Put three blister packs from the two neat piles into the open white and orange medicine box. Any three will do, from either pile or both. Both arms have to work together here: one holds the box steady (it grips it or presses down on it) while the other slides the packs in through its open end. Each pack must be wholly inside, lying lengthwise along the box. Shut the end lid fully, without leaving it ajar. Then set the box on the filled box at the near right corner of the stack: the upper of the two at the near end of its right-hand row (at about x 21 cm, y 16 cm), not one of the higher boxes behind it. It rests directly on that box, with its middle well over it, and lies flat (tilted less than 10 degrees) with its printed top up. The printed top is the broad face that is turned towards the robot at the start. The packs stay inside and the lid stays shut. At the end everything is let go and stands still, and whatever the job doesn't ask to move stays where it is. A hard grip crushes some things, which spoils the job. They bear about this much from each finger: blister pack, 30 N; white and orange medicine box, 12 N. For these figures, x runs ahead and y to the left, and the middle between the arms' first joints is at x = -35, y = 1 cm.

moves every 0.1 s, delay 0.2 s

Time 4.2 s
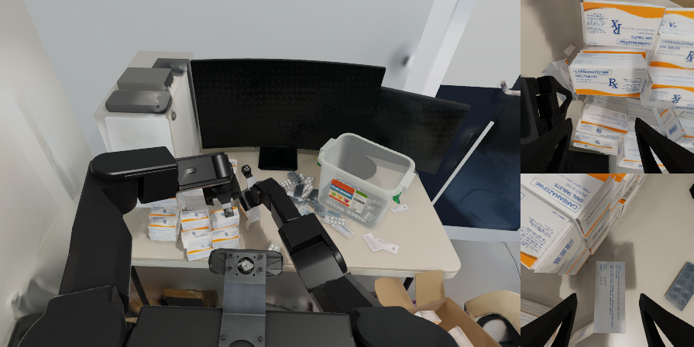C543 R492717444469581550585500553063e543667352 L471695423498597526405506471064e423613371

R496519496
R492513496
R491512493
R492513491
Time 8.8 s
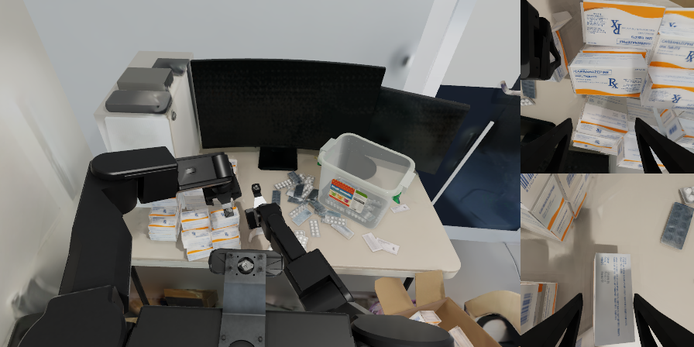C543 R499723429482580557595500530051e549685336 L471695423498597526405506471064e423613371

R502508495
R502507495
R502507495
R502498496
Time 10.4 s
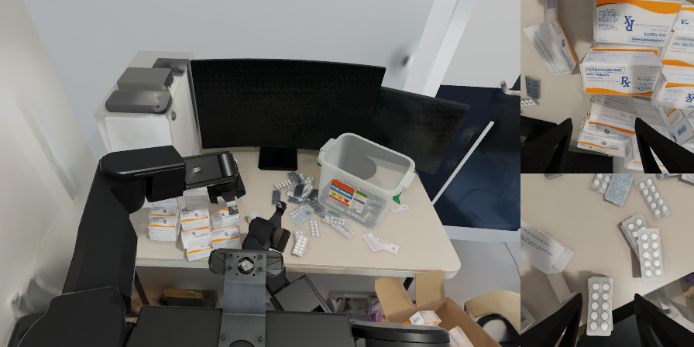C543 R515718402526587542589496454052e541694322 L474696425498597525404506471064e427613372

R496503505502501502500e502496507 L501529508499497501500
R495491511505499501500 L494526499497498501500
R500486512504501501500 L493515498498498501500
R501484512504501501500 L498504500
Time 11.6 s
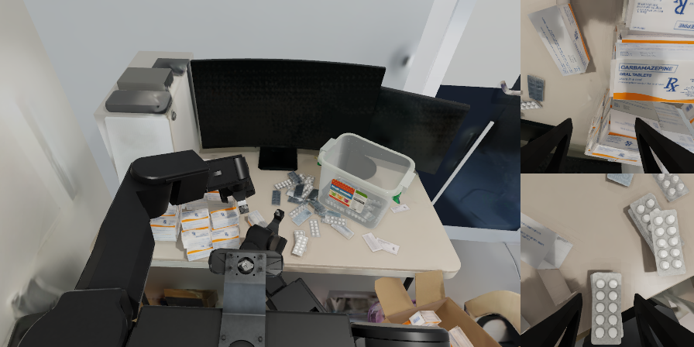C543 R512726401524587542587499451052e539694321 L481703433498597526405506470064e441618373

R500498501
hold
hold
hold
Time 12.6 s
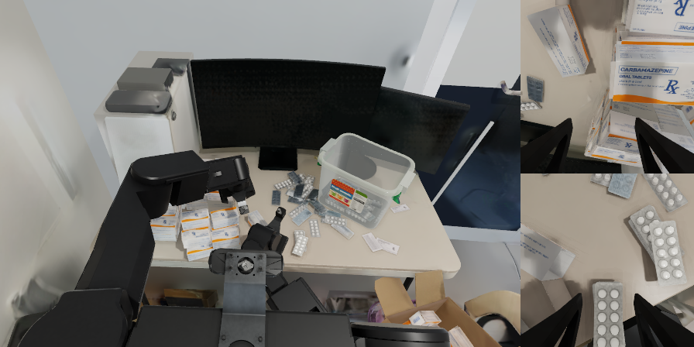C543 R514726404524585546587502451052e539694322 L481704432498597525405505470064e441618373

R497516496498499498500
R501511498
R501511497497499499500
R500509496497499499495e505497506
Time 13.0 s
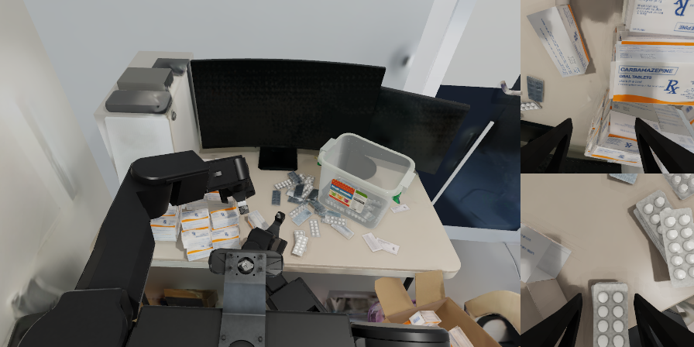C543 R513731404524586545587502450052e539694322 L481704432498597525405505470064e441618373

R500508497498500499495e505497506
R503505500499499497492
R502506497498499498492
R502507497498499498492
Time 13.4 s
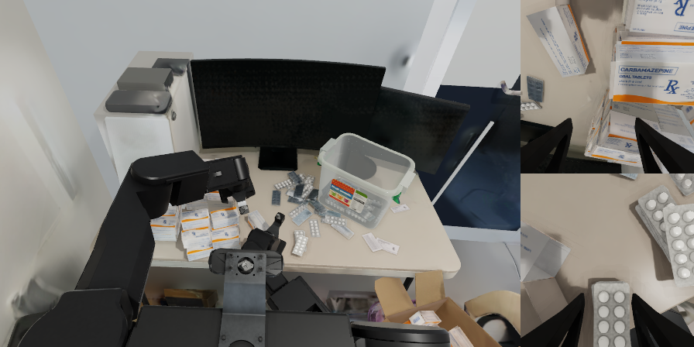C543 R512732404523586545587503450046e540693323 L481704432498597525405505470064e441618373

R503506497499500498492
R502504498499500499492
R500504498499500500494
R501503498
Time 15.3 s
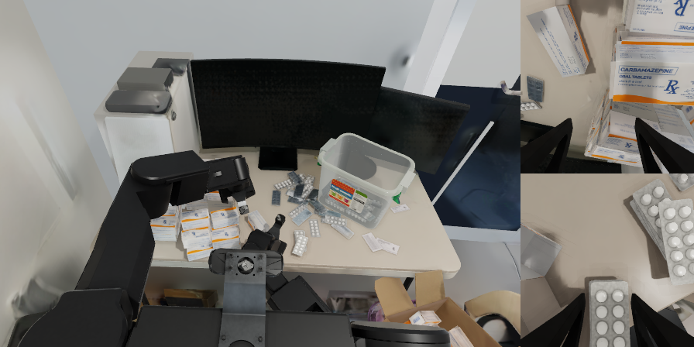C543 R514733402525587542586499450046e541693324 L481704432498597525405505470064e441618373

R490498486
R490498488
R491499490
R492500489e501501499
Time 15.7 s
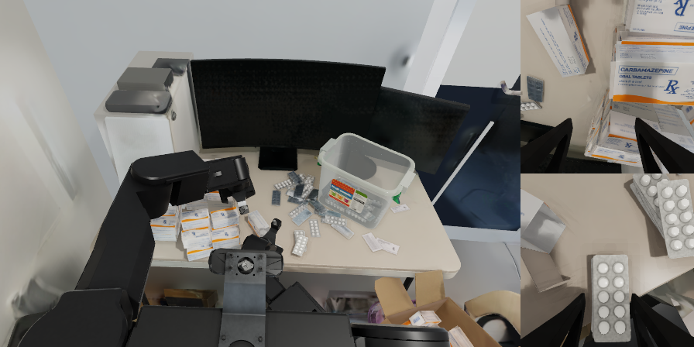C543 R510732397525587543587500450046e540695321 L481704432498597525405505470064e441618373

R491499490e501501499
R493498492
R496499492
R497501493
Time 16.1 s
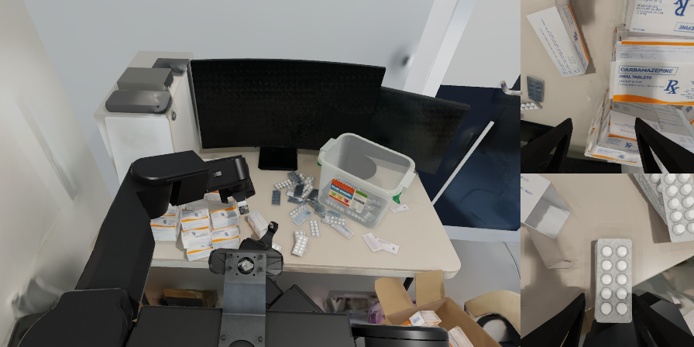C543 R507732394524587543587500450046e540695320 L481704432498597525405505470064e441618373

R498502495
R499501496
R499500497
R499500497
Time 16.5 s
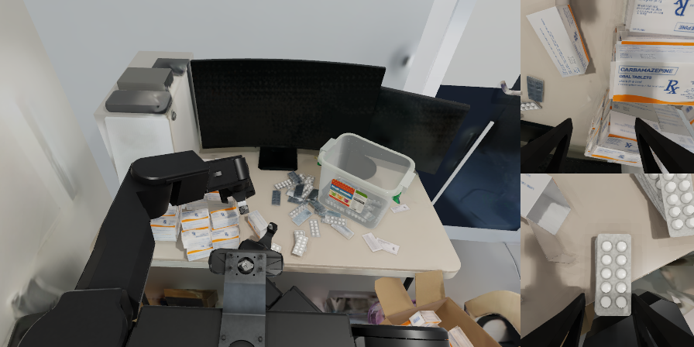C543 R507731392524587543587500450046e540695320 L481704432498597525405505470064e441618373

R500501498
R500501498
R500501498
hold
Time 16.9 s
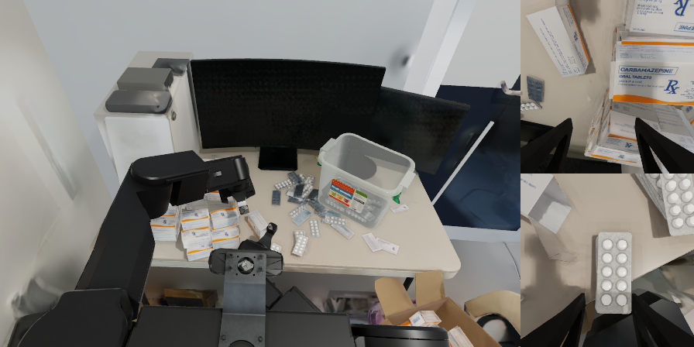C543 R506731392524587543587500451046e540695320 L481704432498597525405505470064e441618373

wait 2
R502502499
R505503499
R507505499500500500500
R505503499
R502502499
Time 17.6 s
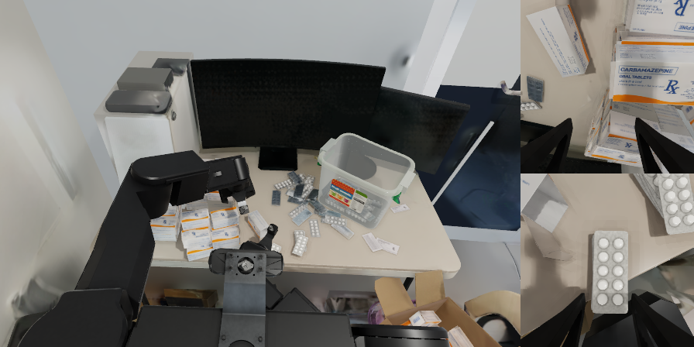C543 R507732392525587544587500451046e541696319 L481704432498597525405505470064e441618373

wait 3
R498499501
R497497502
R497497502
R497497503
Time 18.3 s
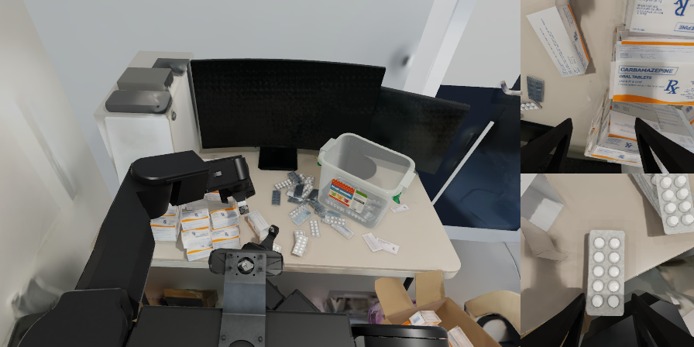C543 R508733391524587543587500451046e542696318 L481704432498597525405505470064e441618373

R497497503
R497497503
R497497503
R497497503
R498498502
R499499502
R499498502
R499498502
R499498502
R499499502
R499499501
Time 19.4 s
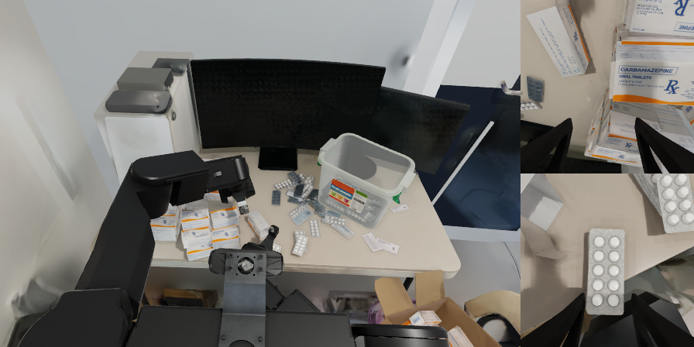C543 R508733391524587543587500451046e542696318 L481704432498597525405505470064e441618373

hold
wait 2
R499500500500500500495
R499500500500500500495
R499500500500500500492
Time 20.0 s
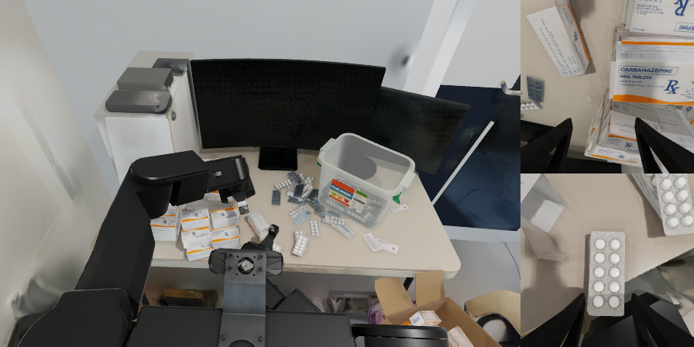C543 R508732391524587544587500451046e542696318 L481704432498597525405505470064e441618373

R500501500500500500492
R500501500500501499492
R500501500500501500492
R500501500500500500492
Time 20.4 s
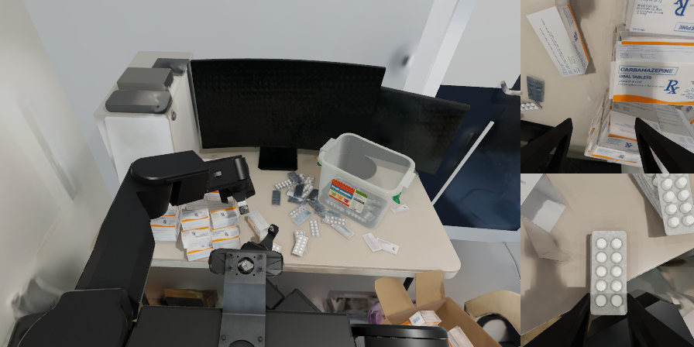C543 R508732391524587544587500451035e541696318 L481704432498597525405505470064e441618373

R501501499500500500495
R501501499500500500495
R502495499500497501506
R503490499500494502500
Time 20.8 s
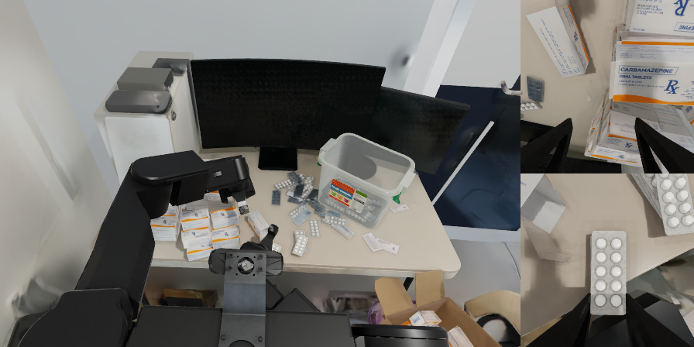C543 R508732392525586544587500450033e541696319 L481704432498597525405505470064e441618373

R505481500501491503500
R509476500501488503500
R514470503503486504500
R517467506503485506500
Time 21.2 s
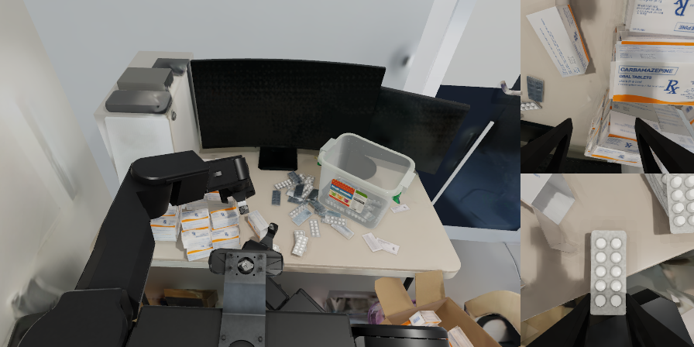C543 R506730390518589542590502457033e544696319 L481704432498597525405505470064e441618373

R522467507503485506500
R525468507504485505500
R528468507504486506500
R529469507503486506500e551481505
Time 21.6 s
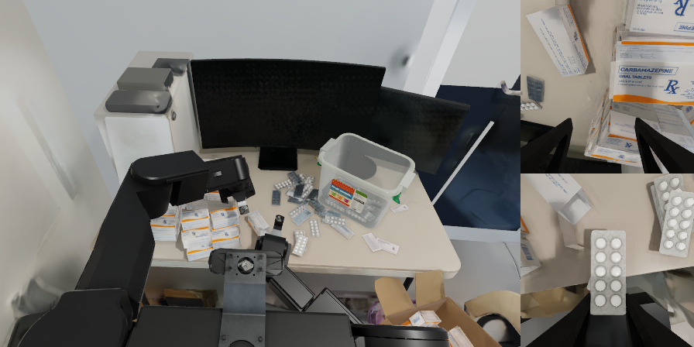C543 R511721390499590543598510481033e561693319 L481704432498597525405505470064e441618373

R530470508503486505500e552477506 L511500497500497499495
R532469510504485503500 L523500495500493498495
R529472506503486504500 L539500491500492497495
R528474505503488504500 L543501490501492497495
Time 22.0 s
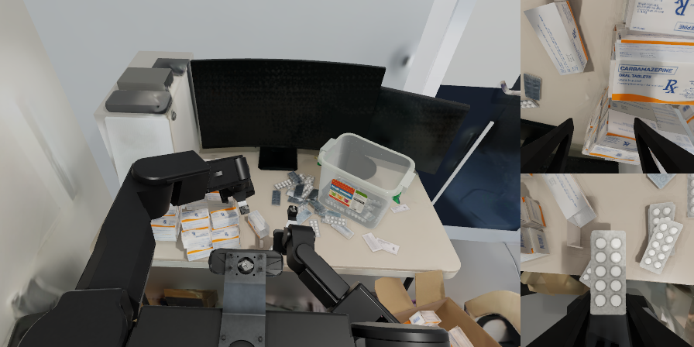C543 R519713391483590540598518500033e577688319 L481703433496596526405505468062e441618373

R523480505503493502500e533478502 L531501493500495497495
R523481506502492502500e534474503 L525506493499493497500
R523481503501486502500 L523509494500490498500
R523487503501492501500 L523509494500493497500
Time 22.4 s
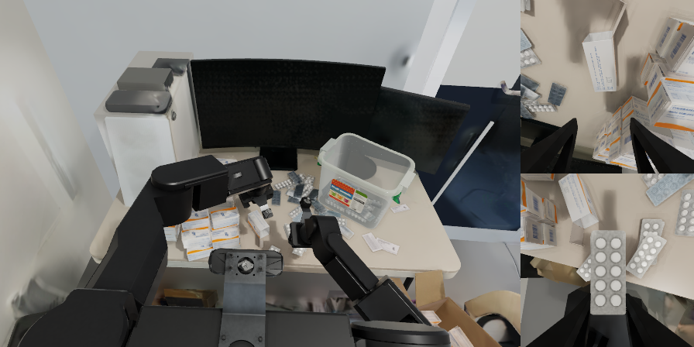C543 R527706392469588537595526516033e590682318 L496704428497596527409508460054e451623372

R524488505501495501500 L516516494499497497500
R519489504500493502500e524476502 L500519499500497499500
R524489507500495500500e526472503 L491521501500496500500
R526493506500496497500 L495519499
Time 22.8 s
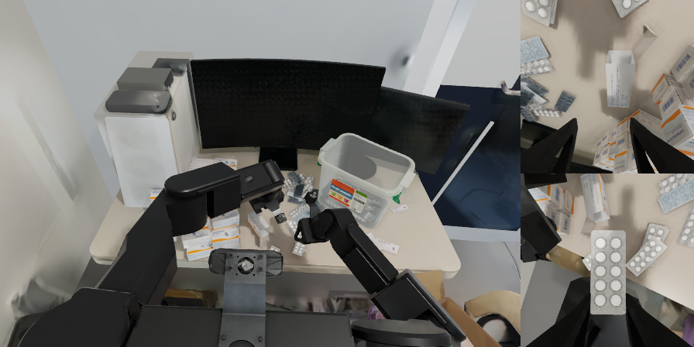C543 R531699392456585530588533534033e599674317 L504708426497596527413511452054e458628371

R513500501 L496509501
R509502499499498500500 L496506502
R511499500500497500500e513484500 L497506502
R515499501e515481501 L496509500
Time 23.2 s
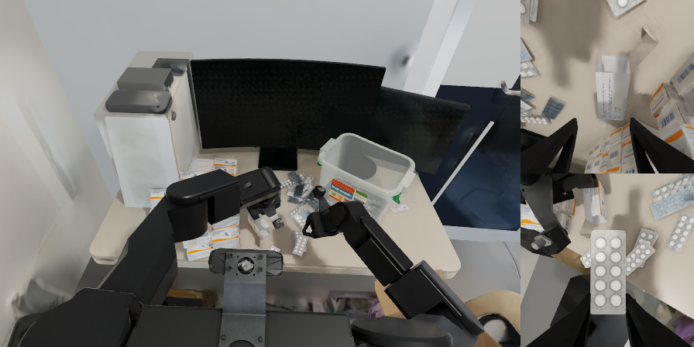C543 R536696393454584528585534540033e605668318 L502714426497596527414511450054e458632370

R517499502500499497500 L497509499
R510499500499497499500 L496508500
R509501500499498499500 L495508501
R511499501499499499500 L495507500
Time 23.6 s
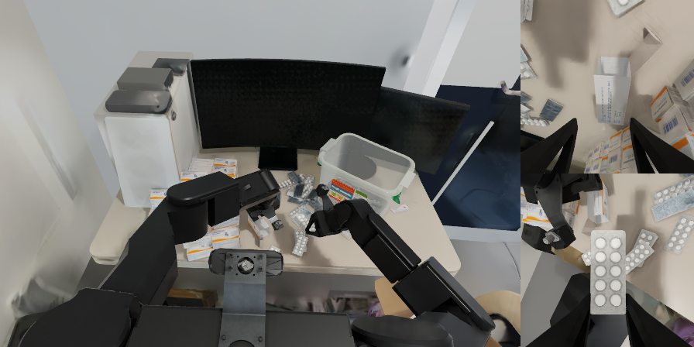C543 R538695393452583527584535542033e608664318 L502716426497596527415512449054e458634370

R510501500e509487501 L497505499
R509501502e508488501 L498502500
R509502500500500497500 L497500501
R507503499 L498500501
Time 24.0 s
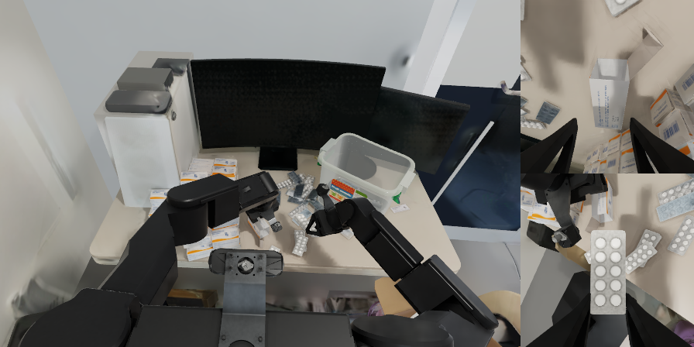C543 R539694393449583524581537545033e609662319 L501718426497596527415512449054e458635370

R507503499 L498500501
R506502500 L498500501
R503501500
hold
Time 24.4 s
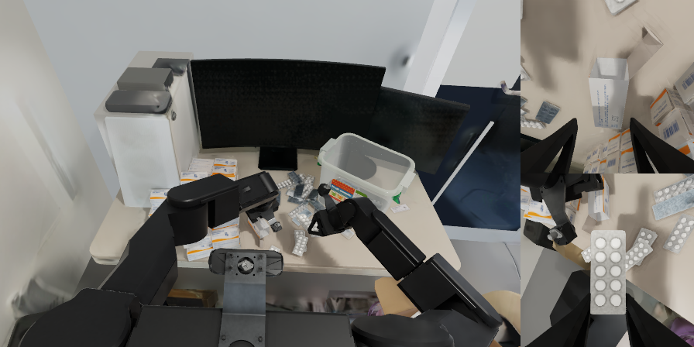C543 R540694393451584524582535545033e611661319 L501718426497596527414511449054e458635370

hold
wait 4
L499505497499500502500
L499510494498500503500
L502516495
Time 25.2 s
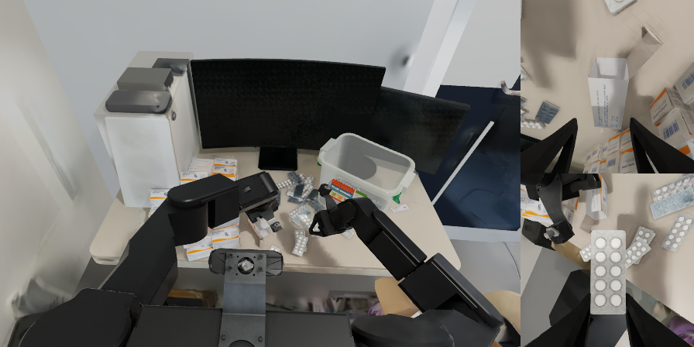C543 R541695393451584524583535544033e611660319 L500719426496596527414511449054e458635370

L506520495
L504517496
Re504492502 L502512497
Re504491503 L501506499
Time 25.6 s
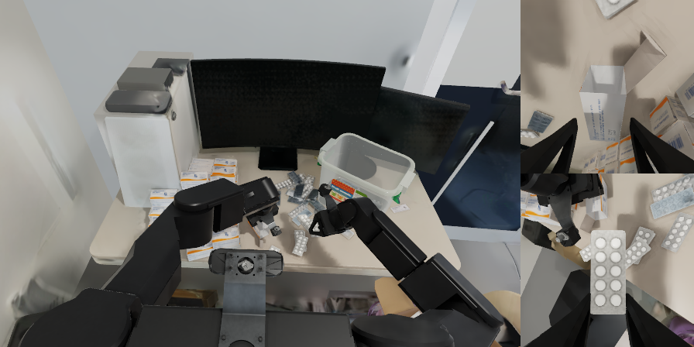C543 R541694393451584524583535544033e611660319 L500724425494596526414509450054e462637368

L502505498
L504503498500500500495
R498501499 L504503497500500500495
R498501500 L504502497499501500495
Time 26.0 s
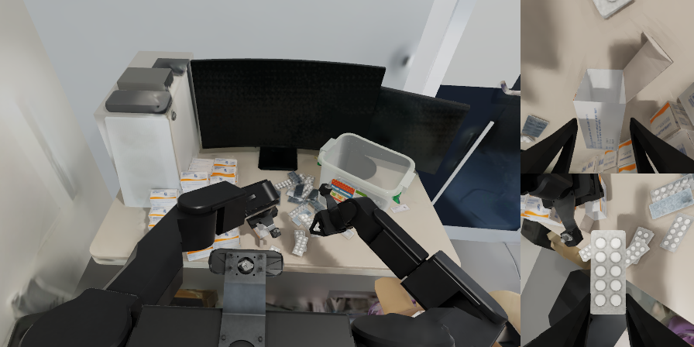C543 R541694394452584524583535544033e612658319 L500726426494596526415508449052e463638368

R498501499 L504502497499501499495
R499501499 L503501499500500500495
L502501499500500500495
L502501499500500500495
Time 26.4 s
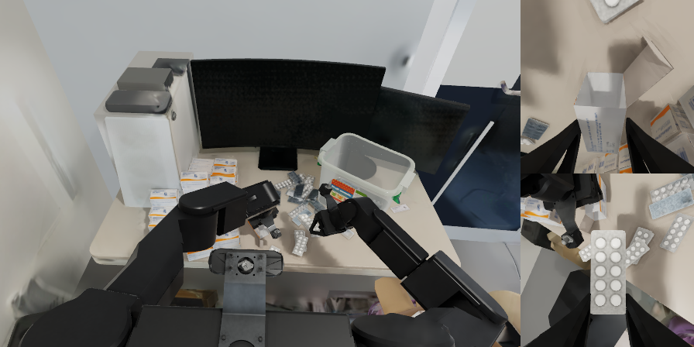C543 R541694394452584525583535544033e612658319 L500726425494597525414508449044e464638368

L501500499500500500495
hold
hold
hold
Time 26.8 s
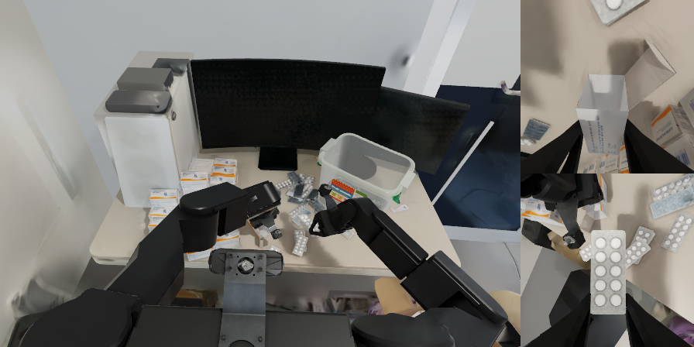C543 R541695393451584524583535544033e612658319 L501727425494596526414508449040e464638367

L500500500500500500495
L500500500500500500508
hold
hold
hold
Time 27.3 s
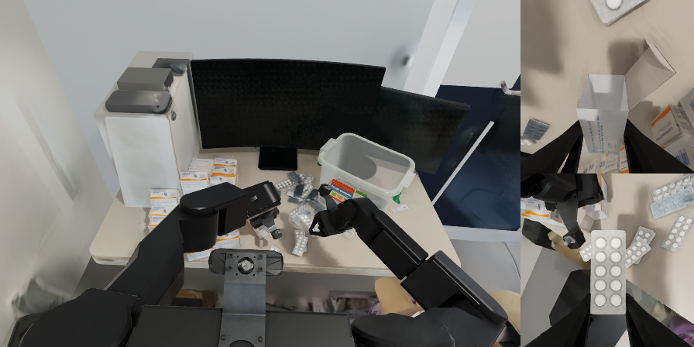C543 R541695393451584524582535544033e612658319 L501727425494596526414508449040e464638367

L499494500
L498489500
L500477501
L501467503501500498500
L506458506508501488500
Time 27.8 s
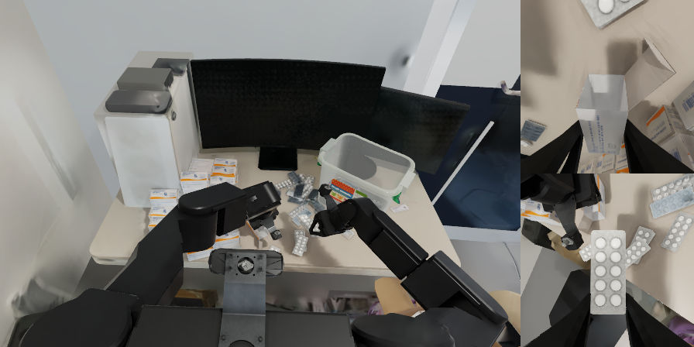C543 R541695393451584524583535544033e612658319 L500726423492597524415506448040e461638368

L512457503512501480500
L512466496512502474500
Re502494502 L516478491512503474500
Re502494502 L519484486512504474500
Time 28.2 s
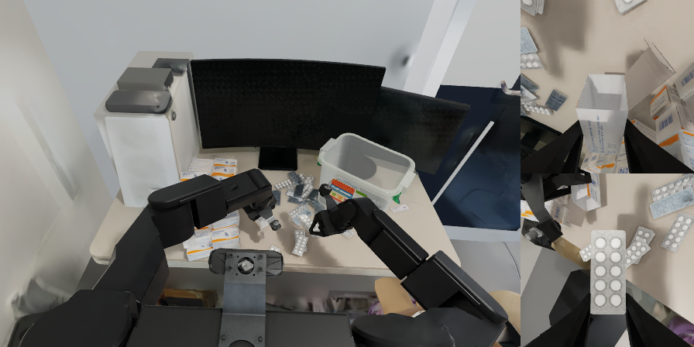C543 R541695393451584524583535544033e612658319 L500712426507593536418526448040e444638369

L517481490513503475500
L512480492513501476500
L509482493513501476500
L509484492513501477500
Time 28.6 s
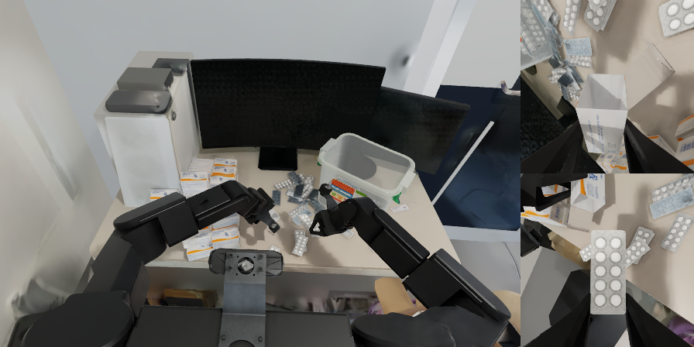C543 R541694393451584524582535544033e613656320 L506707423536580548431558456040e426649364

L508486491513501477500
R487501492500501499500 L508486492511502479500
R475502484499501498500 L505489492509501482500
R463498484500497499500 L504489497508500486500
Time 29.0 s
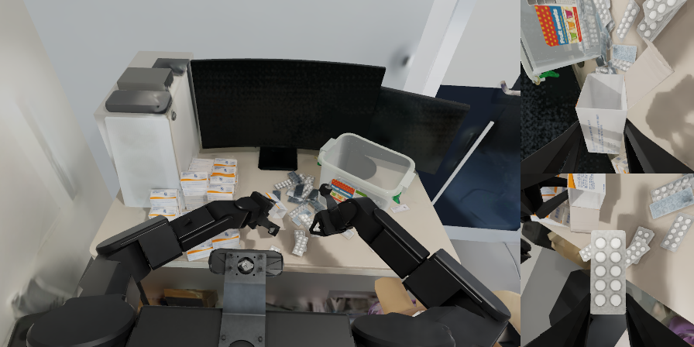C543 R542695394453585525584534543033e612657320 L511700421562549561460587471040e416661355

R459496492500496500500 L504492497506501489500
R469498501500496501500 L502494499505500493500
R480496510502497502500 L500497501503500495500
R490498511 L499497501502500497500
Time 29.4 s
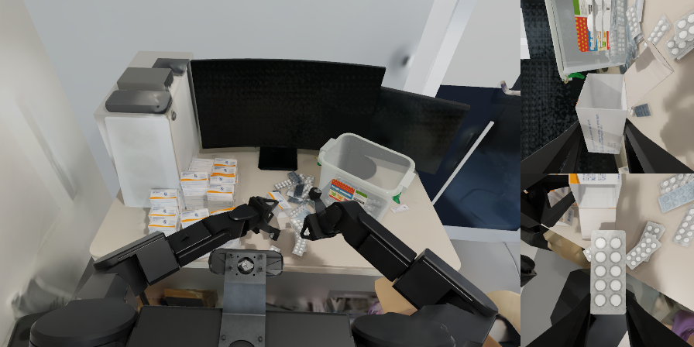C543 R533695391456587524585532541033e609659323 L514696419571529564478596480040e414668349

R493502509e495496510 L498499503
R494501505e496495508 L498499503
R495500502 L498499503
R498501501 L498499503
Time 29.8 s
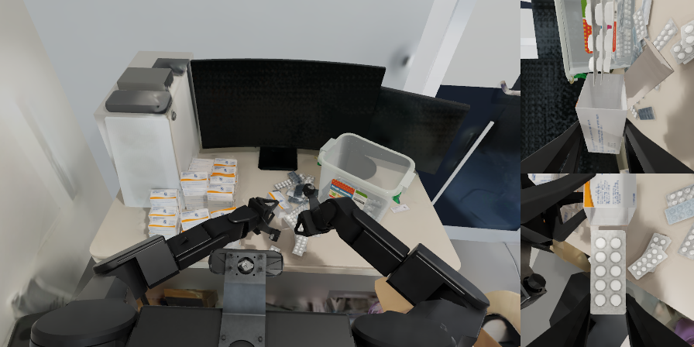C543 R530694394455586525584532543033e607659326 L514695418572526565482597482040e414669348

R497502501 L498499503
R497502501 L498500503
R497502501 L498500502
R497501501
